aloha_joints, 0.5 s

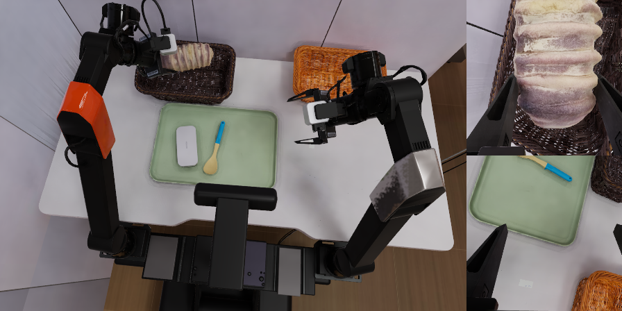R joints 16 108 -121 79 42 -89, 291 -128 240, 6 72 -69, 91 25 35, 93. L joints -5 124 -129 55 -27 67, 485 210 176, 47 -50 -73, -88 -26 -39, 64. Camera -41 2 872, 34 1 -94, 9 -100 2
[-0.088, 2.172, -2.258, 0.965, -0.474, 1.174, 0.68, 0.283, 1.879, -2.106, 1.387, 0.738, -1.562, 0.99]

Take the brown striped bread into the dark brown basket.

[-0.038, 2.384, -2.661, 1.186, -0.507, 1.206, 0.24, 0.282, 1.880, -2.106, 1.388, 0.738, -1.562, 1.00]
